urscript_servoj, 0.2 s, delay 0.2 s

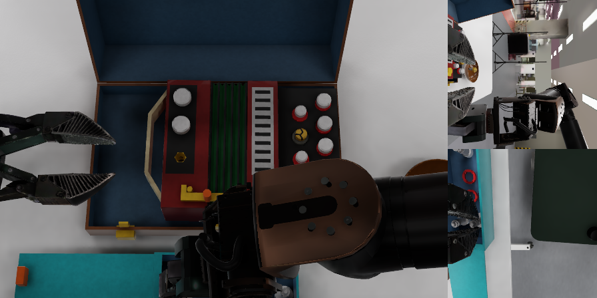R joints -79 -26 111 -110 26 -3 52, 288 61 41, -2 29 -96, -8 95 29, 12. L joints -8 36 -8 -89 35 -2 -84, 393 136 214, 1 -100 0, -100 -1 1, 33. Camera 159 0 861, 36 2 -93, 3 -100 -1
servoj([-1.3787, -0.4580, 1.9325, -1.9267, 0.4614, -0.0532, 0.9143]) # right
rq_move(222) # right
servoj([-0.1429, 0.6320, -0.1372, -1.5562, 0.6107, -0.0413, -1.4648]) # left
rq_move(165) # left

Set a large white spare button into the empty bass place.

servoj([-1.4386, -0.5436, 1.8700, -2.0342, 0.4039, -0.0754, 0.9217]) # right
rq_move(255) # right
rq_move(166) # left
